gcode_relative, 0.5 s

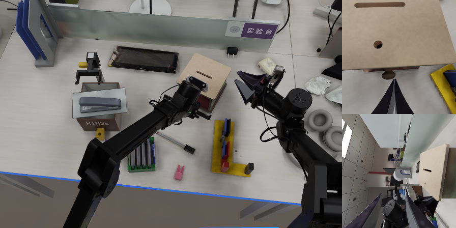R 480 -208 223, 71 71 -1, -1 0 -100, 43. L 479 -76 58, 53 -34 -78, -53 -85 1, 0. Camera 1 0 953, 44 0 -90, -1 -100 -1

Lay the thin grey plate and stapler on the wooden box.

T1 G91 G1 X0.0 Y0.0 Z0.0 A0.0 B0.0 C0.0 S43.9
T2 G91 G1 X-24.1 Y18.1 Z18.4 A0.1 B0.0 C0.2 S0.0
